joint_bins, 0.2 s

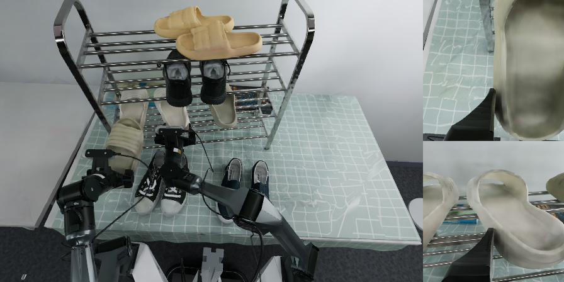R joints 68 131 -118 95 -63 -83, 407 145 244, 98 4 -18, 4 -100 0, 86. L joints 23 41 -48 -17 64 16, 201 310 240, 60 3 -80, 5 -100 0, 85. Camera -113 10 907, 57 1 -82, 5 -100 3

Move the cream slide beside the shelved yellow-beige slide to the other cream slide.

128 129 127 128 127 127 255 128 128 128 128 128 128 199
